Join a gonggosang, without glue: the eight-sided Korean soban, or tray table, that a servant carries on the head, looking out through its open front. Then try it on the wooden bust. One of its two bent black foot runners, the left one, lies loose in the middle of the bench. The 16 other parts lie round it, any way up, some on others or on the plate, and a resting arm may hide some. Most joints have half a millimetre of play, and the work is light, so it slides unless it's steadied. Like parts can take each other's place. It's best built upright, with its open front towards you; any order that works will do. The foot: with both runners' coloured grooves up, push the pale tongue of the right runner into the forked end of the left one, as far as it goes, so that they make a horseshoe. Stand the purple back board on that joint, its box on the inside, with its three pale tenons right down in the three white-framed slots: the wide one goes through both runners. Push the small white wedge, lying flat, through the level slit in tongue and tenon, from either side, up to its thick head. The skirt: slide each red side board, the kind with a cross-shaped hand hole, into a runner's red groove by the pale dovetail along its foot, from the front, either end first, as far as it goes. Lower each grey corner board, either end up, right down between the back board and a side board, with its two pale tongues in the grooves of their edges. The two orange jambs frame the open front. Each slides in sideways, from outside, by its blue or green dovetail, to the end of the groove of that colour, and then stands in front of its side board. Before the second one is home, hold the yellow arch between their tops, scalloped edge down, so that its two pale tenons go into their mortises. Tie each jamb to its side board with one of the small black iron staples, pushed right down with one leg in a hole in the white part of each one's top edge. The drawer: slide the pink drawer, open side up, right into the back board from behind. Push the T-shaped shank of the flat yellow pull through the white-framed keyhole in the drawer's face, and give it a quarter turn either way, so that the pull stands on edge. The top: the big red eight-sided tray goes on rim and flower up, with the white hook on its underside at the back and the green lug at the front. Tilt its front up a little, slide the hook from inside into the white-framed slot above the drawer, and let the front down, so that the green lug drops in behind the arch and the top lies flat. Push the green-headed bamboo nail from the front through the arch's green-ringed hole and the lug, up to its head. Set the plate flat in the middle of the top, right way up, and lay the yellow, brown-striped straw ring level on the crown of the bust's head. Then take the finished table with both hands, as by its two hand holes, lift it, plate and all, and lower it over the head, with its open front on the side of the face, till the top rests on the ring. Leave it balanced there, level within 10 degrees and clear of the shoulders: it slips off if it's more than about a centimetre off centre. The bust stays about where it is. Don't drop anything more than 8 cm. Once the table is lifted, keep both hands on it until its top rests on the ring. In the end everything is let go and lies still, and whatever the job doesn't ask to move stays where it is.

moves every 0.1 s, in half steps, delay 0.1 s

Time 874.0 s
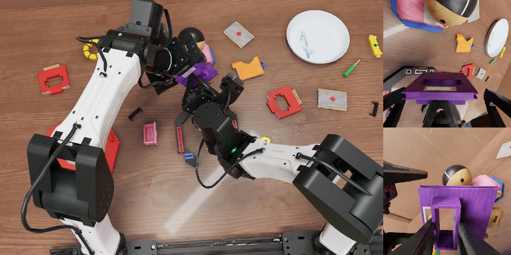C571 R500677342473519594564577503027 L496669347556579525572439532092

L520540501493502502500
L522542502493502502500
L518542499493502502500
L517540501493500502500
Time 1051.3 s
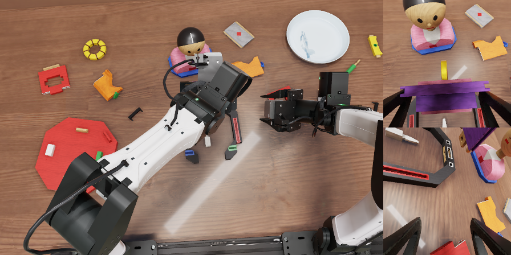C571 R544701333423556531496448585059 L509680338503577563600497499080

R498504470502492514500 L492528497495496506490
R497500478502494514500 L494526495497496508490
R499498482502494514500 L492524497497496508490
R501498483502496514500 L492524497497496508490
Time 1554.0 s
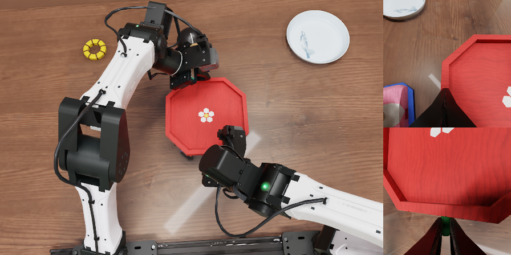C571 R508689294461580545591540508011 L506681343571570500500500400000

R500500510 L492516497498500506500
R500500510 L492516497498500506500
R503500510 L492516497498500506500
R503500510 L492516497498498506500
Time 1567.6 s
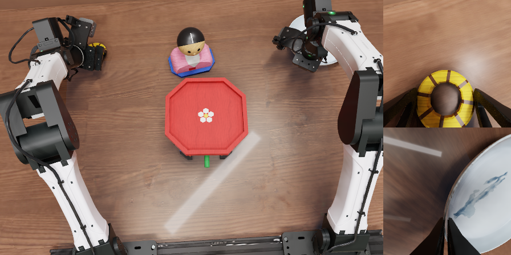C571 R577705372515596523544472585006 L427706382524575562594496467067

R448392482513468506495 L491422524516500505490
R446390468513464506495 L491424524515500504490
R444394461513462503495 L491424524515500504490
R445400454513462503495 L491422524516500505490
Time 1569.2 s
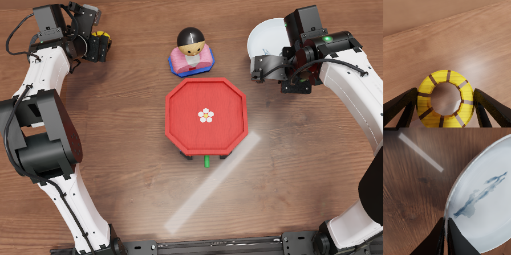C571 R553680345498596529499471596006 L435690380524572565594500465067

R455452457509480505495 L547504463490498500490
R451448456511478506495 L554500464493498499490
R449452449511476506495 L558498462493498499490
R457456458509480505495 L546506468493498499490
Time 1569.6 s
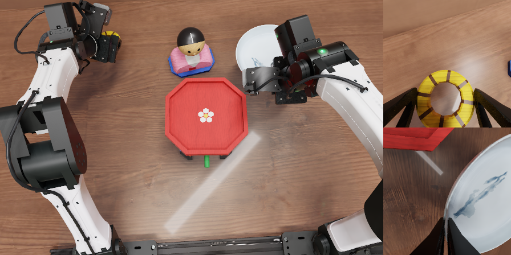C571 R546677337495596529489471595006 L443685376525573564593499464067

R452454454509478505495 L552498470493498499490
R450456447509478505495 L557500464493498499490
R458460454509480505495 L545506466492498501490
R458458454508480506495 L551504464492498501490
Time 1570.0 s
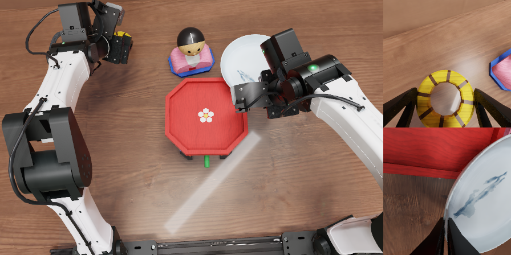C571 R539675328491595528479470593006 L453681373526573564593500463067

R453460447508478506495 L555504462492496501490
R458466456508480506495 L543512465490496500490
R455464451508478506495 L551506464493498499490
R451466446508474506495 L554506461492496501490
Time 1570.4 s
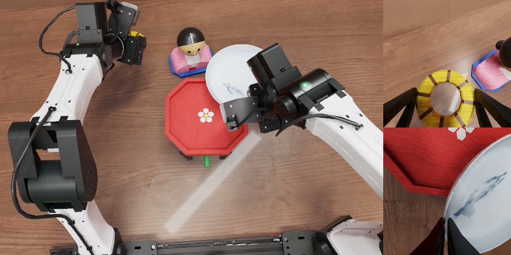C571 R532674320487595528469470590006 L462677370526573563592500462067

R458468454508478506495 L540512466492496501490
R458468454508476506495 L550506466492498501490
R456470450508472506495 L554506461492496501490
R463472460506476505495 L539514467492496501490
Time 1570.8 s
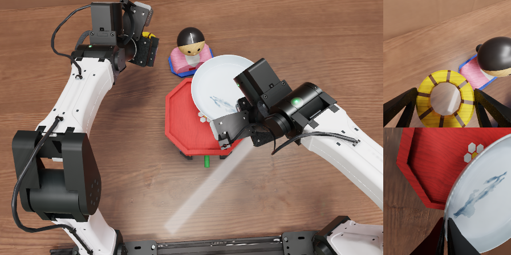C571 R526673313484595526458469585005 L470673366527573563592500461067

R462470465508476509495 L547510466493496502490
R456472468510474510495 L549510465492496501490
R463472473510476510495 L536516467490496503490
R469472481508480509495 L539512470493496502490
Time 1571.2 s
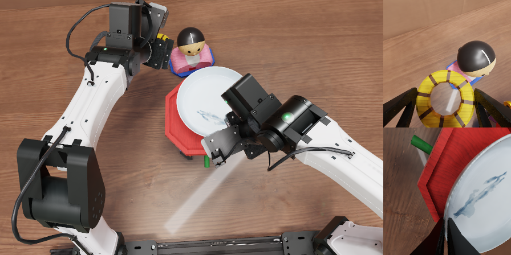C571 R521673307481595525449469580005 L478670363527573563592499461067

R479472488508484509495 L532514472493496502490
R479472488508484509495 L534514473493496502490
R480472489507486508495 L527516476493496502490
R487480494505492507495 L520516485496496502490
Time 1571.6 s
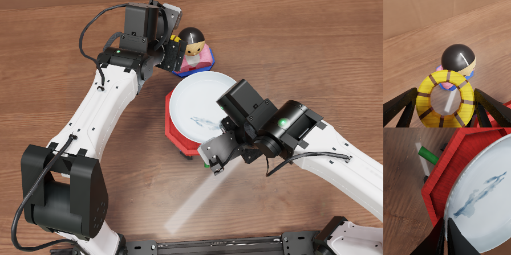C571 R518674305478595524442468575005 L487667360528572563592499460067

R491486498505496504495 L513514493
R494490501 L511512496
R493494502504498501495 L510510500499498502490
R495496503 L512504504
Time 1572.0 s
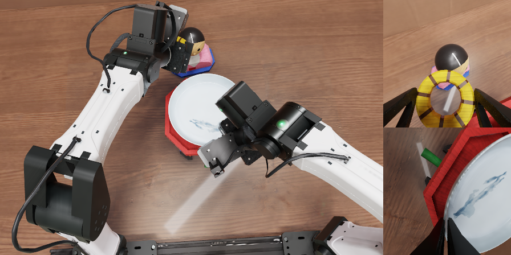C571 R518674304478595523441468575005 L489667359528573563592499460067

R495498506504500498495 L512500507503498500490
R498502506 L515496510
R495498506 L511500509
R495492506 L507500511
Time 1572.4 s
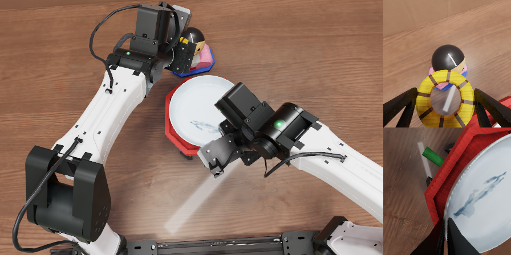C571 R518676304480595523441470575005 L491666358529572563592498460067

R492488507 L504506508
R492488507 L504506508
R493488505 L504506508
R493488505 L504506508
R493488505 L502508507
R493488505 L501512506
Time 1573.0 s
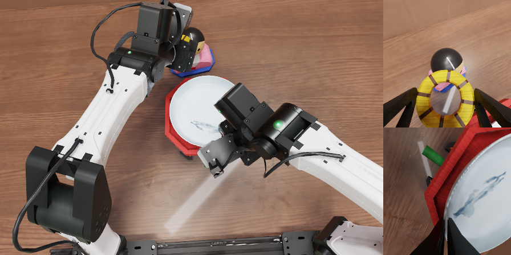C571 R518677304480595523441470575005 L492665359529572564592498460067

R495490503 L501512506
R495490503 L500514503
R495490503 L502512501
R496490505 L500508500
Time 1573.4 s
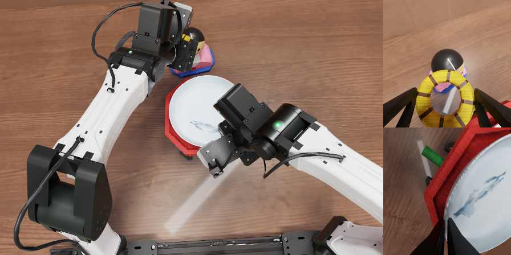C571 R518677304480595523441469574005 L492665359528572564592499461067

R496490505 L500506500
R496490505
R498490503
R499494502
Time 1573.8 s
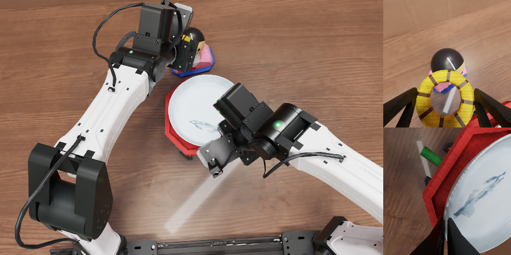C571 R518676304480595524441469574005 L492666359528572564592499461067

hold
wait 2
R496502499 L512518520497500500490
R494504498 L523534539496502502490
R494506498 L521532535
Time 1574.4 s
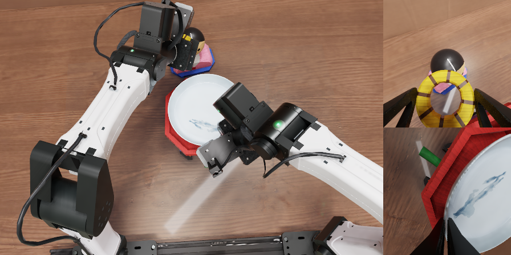C571 R517676305479595524441468574005 L493667361528572563592499461067

R498508496 L520518536
R500512497 L519496541
R502514497 L517498539
R504516495 L514506527
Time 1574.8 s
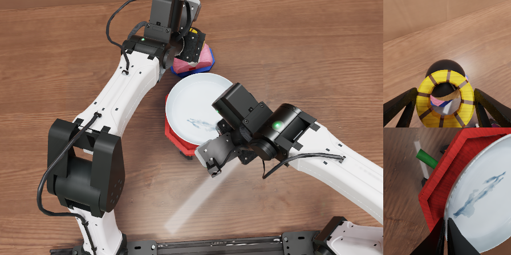C571 R516675305478594525441466573005 L497671369528572563592499460067

R505518494 L511506522
R506520492 L511504519
R506522492497500495495 L509502517
R507522491497500495495 L507504513
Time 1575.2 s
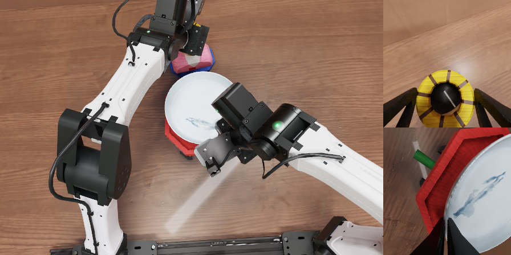C571 R516675305477594526441465573005 L498672373529572563592499460067

R507524491497502495495 L508504512
R509528492494502495495 L505498504500498500490
R510530490494502495495 L503490500503498500490
R510530490494502495495 L500490497
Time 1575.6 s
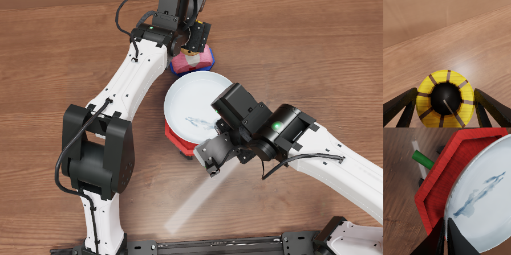C571 R515675305477594527441465572005 L500672375528572563592499460067

R510528490494502495495 L500490497
R510526490494502495495 L499492494
R510526490494502495495 L499492494
R510526490494502495495 L499492494
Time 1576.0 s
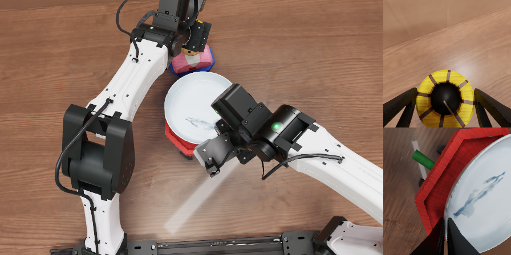C571 R516676305477594527441465573005 L500672375528572564592499460067

R509520492495502496495 L499492494
R504512495 L499492494
R501508498 L499492494
R500504500 L499494494
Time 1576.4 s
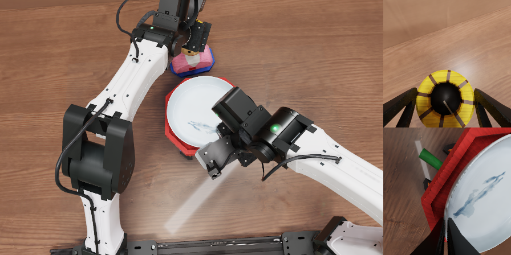C571 R517678304479595525440467573005 L500672375528572564592499461067

R500504500 L499494494
L498494496
L498492496
L500492497
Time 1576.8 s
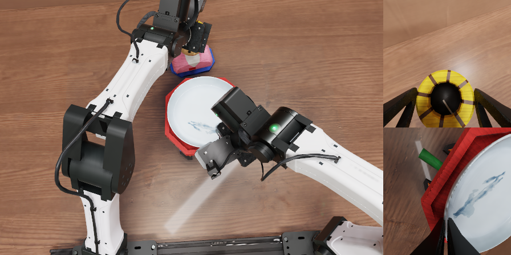C571 R517679304479595525441468574005 L500672375528572563592499461067

L498496499
hold
hold
hold
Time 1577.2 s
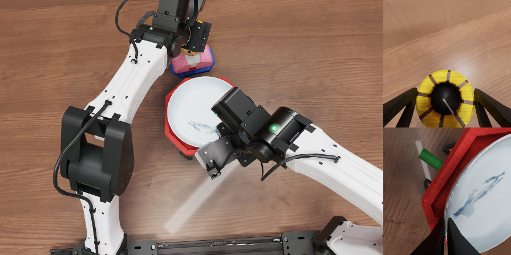C571 R517679304479595525441468574005 L500671375528572564592499461067

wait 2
R502502501 L494504501
R503506502 L489506501
R506506502 L486508502
R506508502 L490506503
R503508502 L493504502
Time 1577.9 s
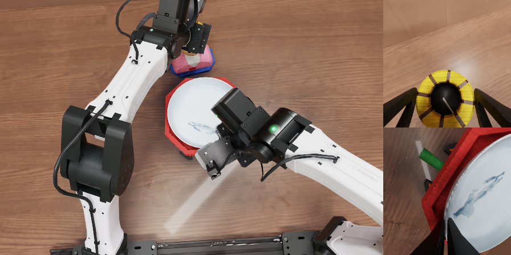C571 R517680304479595525441468574005 L499672375528572564592499461067

R502506501 L493504502
R502504501 L493506502
L493504502
L493502502
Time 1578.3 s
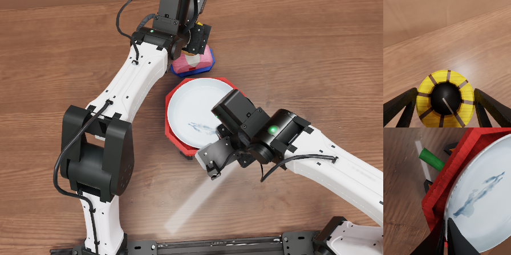C571 R517681304479595525441467574005 L500673375528572564592499461067

L492502501
R504502501 L493502502
L493502502
L493502502
L493502502
L494502501
hold
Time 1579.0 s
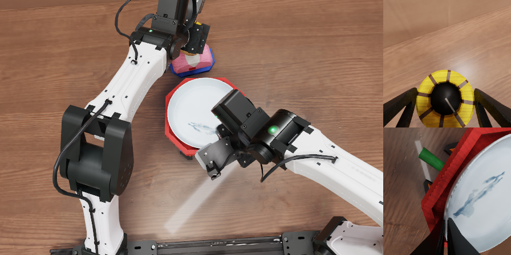C571 R517681304479595525441467574005 L499673375528572564592500461067

hold
hold
L504502498
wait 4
R501502498 L504504498
L507506498
R500502500 L507506498
R501504498 L504508498
L501510498
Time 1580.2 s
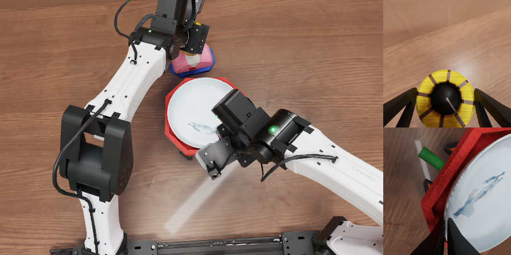C571 R517681305479594525440467573005 L498673375528572564592500460067

R501504498 L501512498
L501512498
L500512500
L500512500
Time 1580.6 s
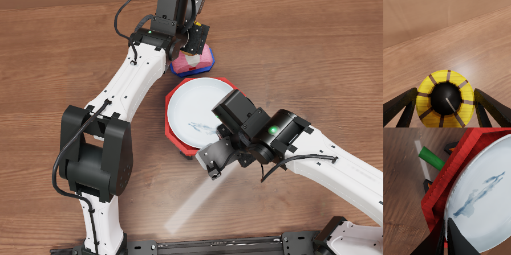C571 R517681305479594525440467573005 L499673375528571564592500460067

L500512500
L500512500
L498510499
L498512499
L498510499
R500502500 L500508500
R500500500 L503504500500500500490
R500500500500500500514
L503502500
R499496502 L503502500500500500514
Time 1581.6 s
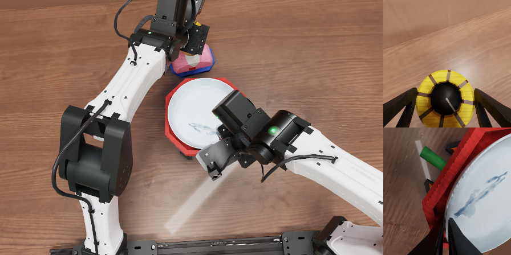C571 R517682304479595525440468573012 L499673375528571565592500460067

R495492503502500501494 L503502500500500500513
R495492503502500501494 L503502500500500500511
R495492503 L503494502
R493492505 L503494502
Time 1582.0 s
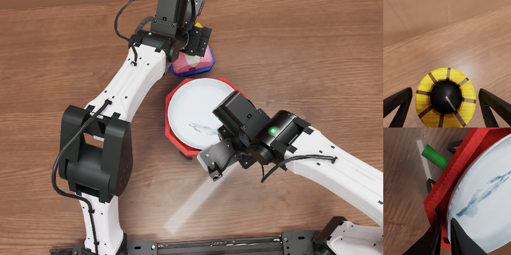C571 R518682304480595524440469574013 L498674374528571564592500460079

R493492505 L503494502
R493492505 L503494502
R493492505503500502505 L503494502501502498513
R493492505503500502505 L503496502501500498513
R495492503 L502496504500500500507
